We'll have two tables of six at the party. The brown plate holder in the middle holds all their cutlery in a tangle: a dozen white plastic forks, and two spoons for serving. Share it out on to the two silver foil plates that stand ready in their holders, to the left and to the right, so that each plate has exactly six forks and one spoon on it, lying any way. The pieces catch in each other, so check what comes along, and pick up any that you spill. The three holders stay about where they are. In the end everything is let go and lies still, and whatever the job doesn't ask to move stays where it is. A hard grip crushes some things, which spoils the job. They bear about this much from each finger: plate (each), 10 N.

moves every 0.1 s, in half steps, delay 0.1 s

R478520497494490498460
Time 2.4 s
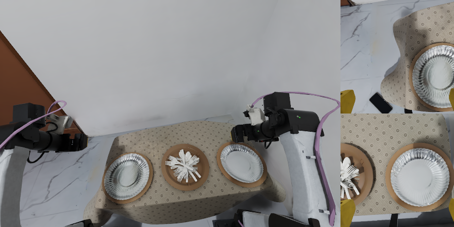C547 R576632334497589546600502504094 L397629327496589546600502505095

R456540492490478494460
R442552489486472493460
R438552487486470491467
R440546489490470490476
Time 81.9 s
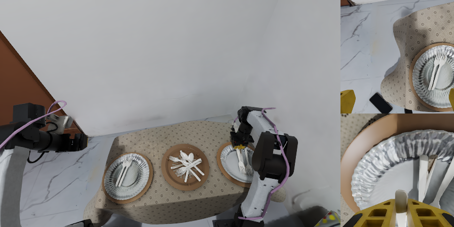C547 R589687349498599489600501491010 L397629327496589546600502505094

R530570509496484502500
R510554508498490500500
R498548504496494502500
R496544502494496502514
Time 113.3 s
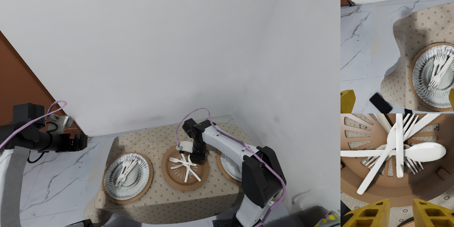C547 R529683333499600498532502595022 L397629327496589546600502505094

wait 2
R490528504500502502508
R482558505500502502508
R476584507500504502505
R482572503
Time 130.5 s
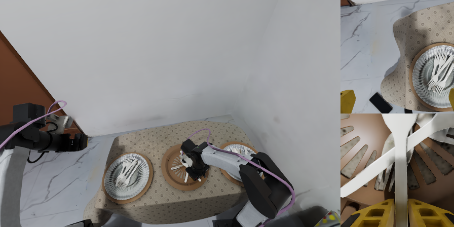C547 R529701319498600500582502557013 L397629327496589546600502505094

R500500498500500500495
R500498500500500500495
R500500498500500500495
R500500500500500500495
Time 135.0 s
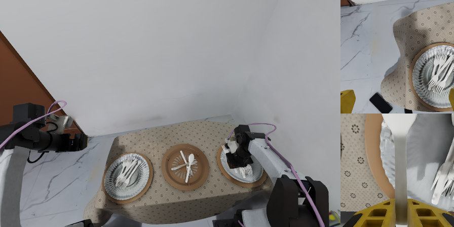C547 R576684324499600505599501511010 L397629327496589546600502505094

R562560501498516502500
R552566500500516502500
R532560499500508502500
R516552503
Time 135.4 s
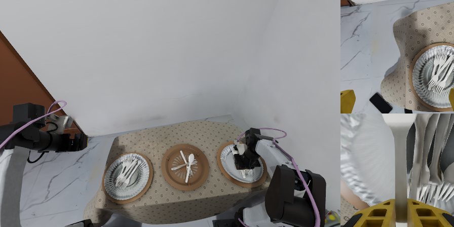C547 R586692324499600504600501499010 L397629327496589546600502505094

R506540504
R502532500
R500524496502498502514
R498520492500500502513
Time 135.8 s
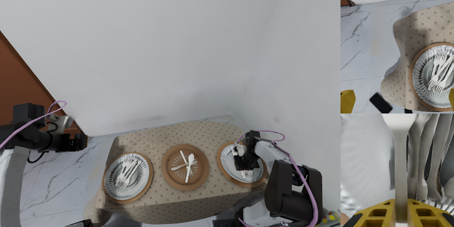C547 R588697325500600506600500499012 L397629327496589546600502505094

R498472490498500502508
R499424488
R499426488
R499446488
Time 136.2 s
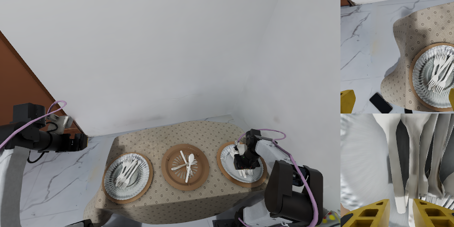C547 R588692326500600507600501499022 L397629327496589546600502505094

R495484476494500504500
R495500474490500504500
R497500482494500504500
R499500486
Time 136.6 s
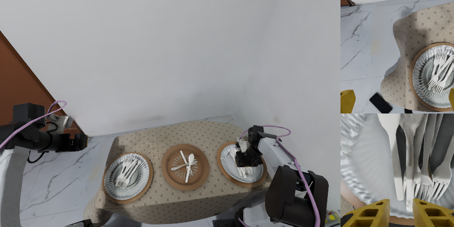C547 R588688326500600507600501499022 L397629327496589546600502505094

R498500490
R498500494
hold
hold
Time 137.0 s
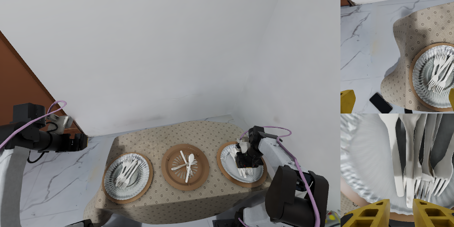C547 R588688324499600505600501499022 L397629327496589546600502505094

hold
R496500502
R488500505
R473498511500502500500
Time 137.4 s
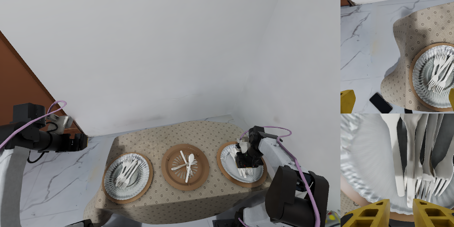C547 R588688324498600505600502499022 L397629327496589546600502505094

R455498516500506500500
R437494523498508500500
R425492527498514502500
R415490528498518502500
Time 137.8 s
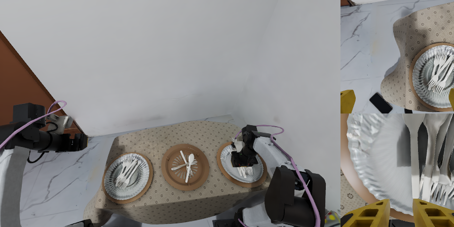C547 R581687326498600505600502500022 L397629327496589546600502505094

R405492526498522500500
R393496519496524500500
R385494511496528500500
R384494505496530500500
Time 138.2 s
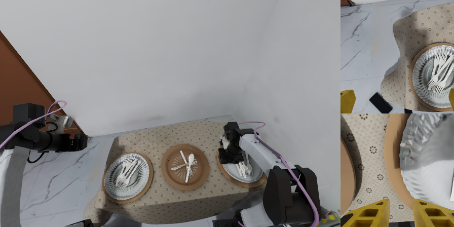C547 R564686329497600504600503497022 L397629327496589546600502505094

R382494495496532500500
R380494487496532498500
R383494477494532498500
R387496471496532498500
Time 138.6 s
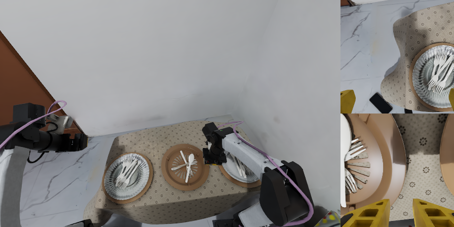C547 R544684327497600503599503489022 L397629327496589546600502505094

R398496463496530496500
R406498460496530496500
R416498460498528496500
R430498463498526496500
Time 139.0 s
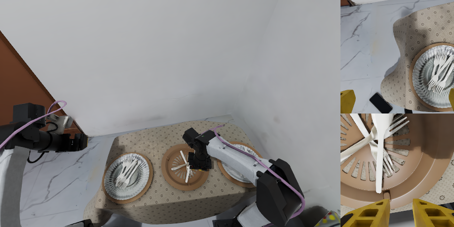C547 R527683320497600502598503482022 L397629327496589546600502505094

R443500467498524494500
R457500476498520494500
R471502487500516494500
R484504495500512496500
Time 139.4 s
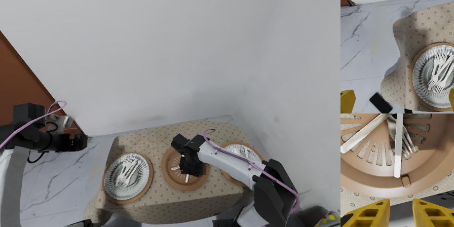C547 R518682314498600501596502474022 L397629327496589546600502505094

R492504502500508496500
R494504504500506496500
R494504504502504496500
R494504504
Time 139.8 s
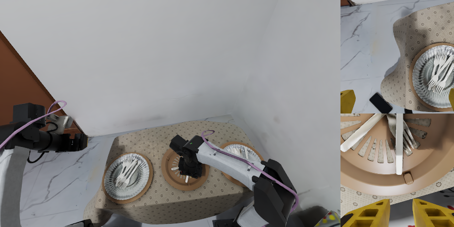C547 R517682313498600501596502471022 L397629327496589546600502505094

R494504504
R494504506
R498502506
R500500506
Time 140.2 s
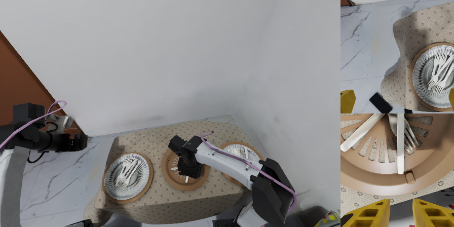C547 R516682313499600500595501470022 L397629327496589546600502505094

R502500504
hold
hold
hold
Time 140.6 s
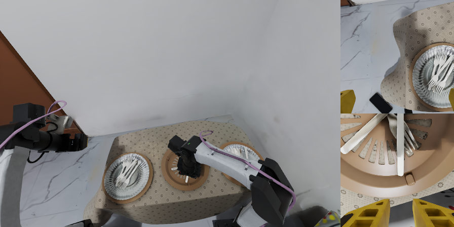C547 R517682314500600502595501470022 L397629327496589546600502505094

hold
hold
R502530508500498500508
R503558514500498500508
R507586520498498500505
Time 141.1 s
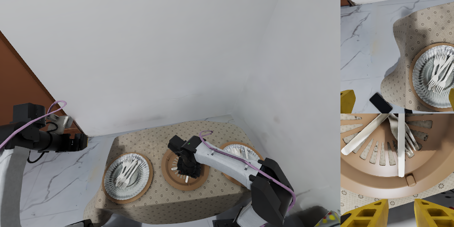C547 R516684314499600502595501470028 L397629327496589546600502505094

R507572516
R505562516
R499554512
R502554506
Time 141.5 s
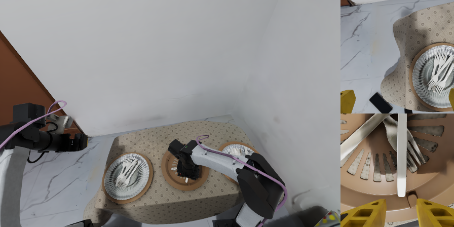C547 R517694316501600501596500470030 L397629327496589546600502505094

R504554504
R504538504
R504526504
R506516502
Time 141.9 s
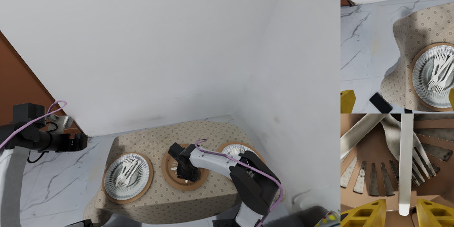C547 R516700316500600502596501471030 L397629327496589546600502505094

R508514500
R510514496498500498495
R512512495496500498495
R514512495496500498494
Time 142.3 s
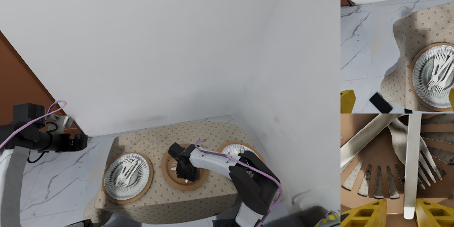C547 R516701317499600503596502471027 L397629327496589546600502505094

R514512495496500498494
R512510495496500498494
R506506498498500500494
R500502498500500500494
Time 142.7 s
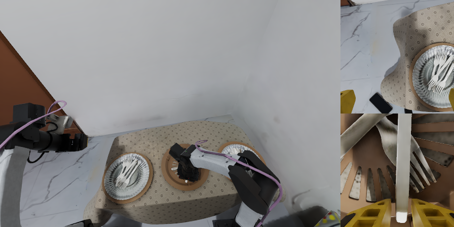C547 R517702316500600502596500471018 L397629327496589546600502505094

R500500500500500500494
R500500500500500500495
R498500500500500500495
R500500500500500500495
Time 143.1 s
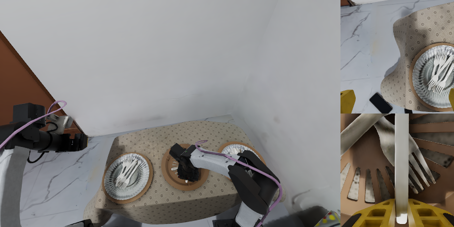C547 R517702316500600502596500471011 L397629327496589546600502505094

R500500500500500500495
R498500500500500500495
R498500500500500500495
R496478492500500500507
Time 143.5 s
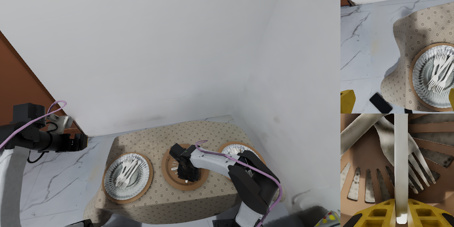C547 R517702316500600502596500471010 L397629327496589546600502505094

R495456486
R497428484
R493400488
R490386490
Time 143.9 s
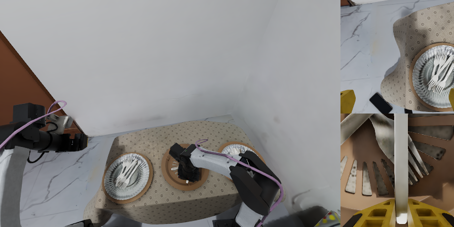C547 R517697315501600501596499471010 L397629327496589546600502505094

R495386488
R503420482
R507452480
R509474482
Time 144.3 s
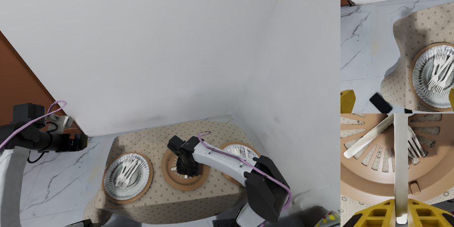C547 R516685315500600502596501471010 L397629327496589546600502505094

R503478488
R498478492
R496478494
R496480498
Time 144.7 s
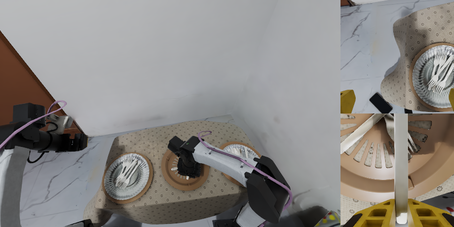C547 R517685314502600500596498471010 L397629327496589546600502505094

R496484500
R498492502
hold
hold
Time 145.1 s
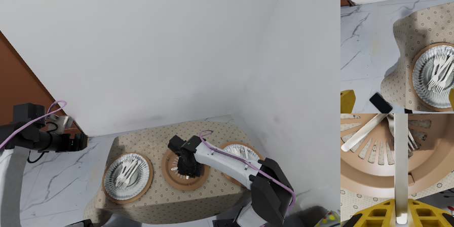C547 R517682314500600502596500470010 L397629327496589546600502505094

hold
R486502505502484500500
R472502509504468498500
R461504512506454498500
R461512516506446494500
R465518518506442492500
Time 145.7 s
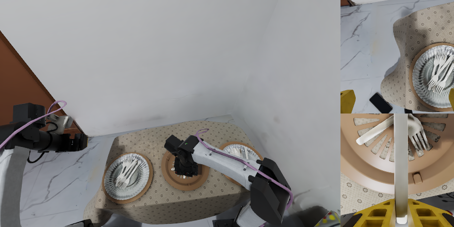C547 R511681314498600504599502486010 L397629327496589546600502505094

R463518520508440492500
R459516522510438492500
R457516522510438492500
R457518524510438494500
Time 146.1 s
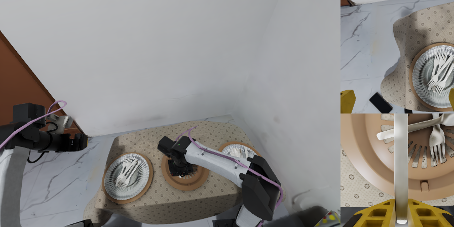C547 R506681316499600507599500511010 L397629327496589546600502505094

R459518524510438494500
R459518526510438494500
R455516526510438494500
R453518526510438494500
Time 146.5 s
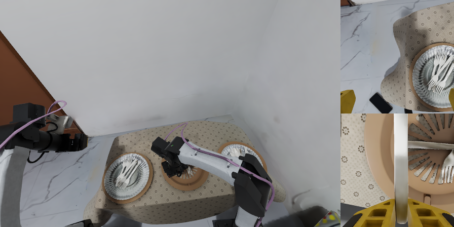C547 R499682318498599511591498542010 L397629327496589546600502505094

R453518524510438494500
R455518524510438494500
R453518524510438494500
R453518524510438494500
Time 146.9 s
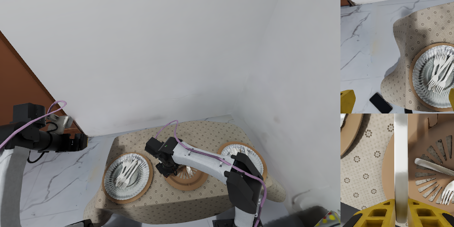C547 R493682320496599514578495563010 L397629327496589546600502505094

R451520522510438494500
R451520522510438494500
R451520522510438494500
R451520524510436494500
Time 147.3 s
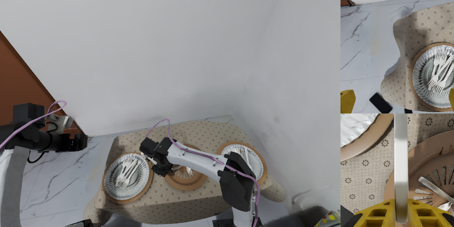C547 R487682322494598516557490582010 L397629327496589546600502505094

R451522524510436496500
R449522522510436496500
R449522522510436496500
R445520520510436496500
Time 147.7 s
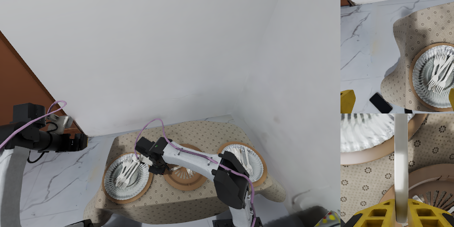C547 R481683325490598518531486594010 L397629327496589546600502505094

R445522520510436496500
R445522518510436496500
R447524518508436496500
R445524516508436496500
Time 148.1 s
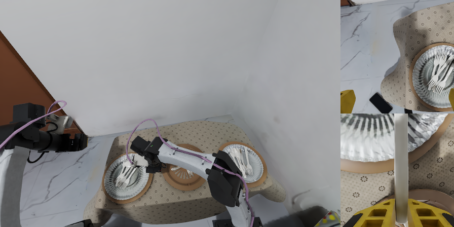C547 R473683328486597520499480598010 L397629327496589546600502505094

R445524516508436496500
R445526514506436496500
R443528512506436496500
R446532510504436496500
